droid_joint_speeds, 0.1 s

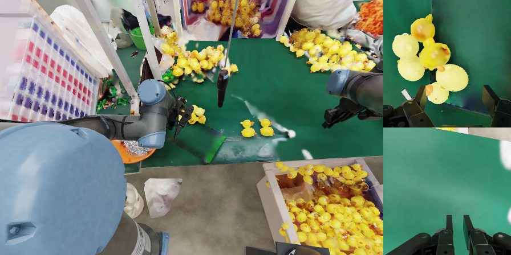R joints -97 -115 -102 -64 99 156, 527 -463 54, -17 18 -97, -24 94 22, 15. L joints -88 -101 -132 -18 83 114, 505 158 72, 33 -11 -94, -85 39 -35, 70. Camera 67 10 760, 49 11 -86, 12 -99 -6

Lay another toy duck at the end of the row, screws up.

[-0.09, 0.00, 0.08, -0.12, 0.08, -0.06, 0.35, -0.01, -0.14, 0.01, 0.13, 0.00, -0.01, 0.21]
